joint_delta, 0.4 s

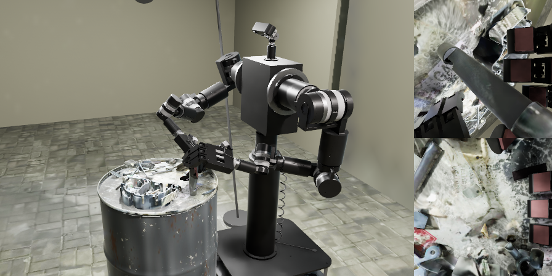R joints 159 -100 -128 -50 -90 -94 89, 436 -31 50, -53 -14 -84, 38 84 -39, 64, tips -28 90 163, -18 151 177, -24 181 160, -22 199 131. L joints 91 96 114 99 131 -22 28, 452 159 177, 38 -88 28, -91 -31 27, 28, tips -24 -98 157, -25 -148 162, -41 -142 118, -40 -161 92. Camera 947 1677 872, -32 -88 -34, -94 34 0

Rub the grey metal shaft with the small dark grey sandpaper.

R403539548259352578741499t500500500i499501501m500500500r500500500 L500500500500500500500499t500500501i500499500m500500500r500499500
